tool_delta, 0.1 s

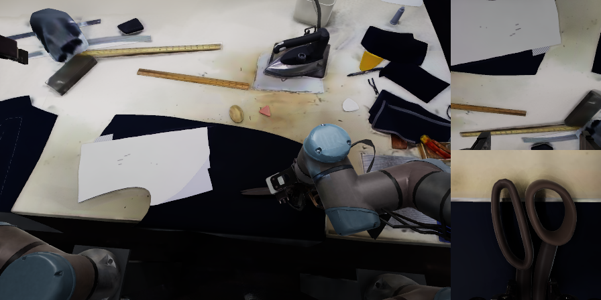R 166 722 197, 0 100 -1, -23 -1 -97, 34. L -422 317 340, 4 88 47, -100 0 9, 88. Camera 745, -5 91 42, 100 6 0

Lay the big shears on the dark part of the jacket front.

R500499504500500500466
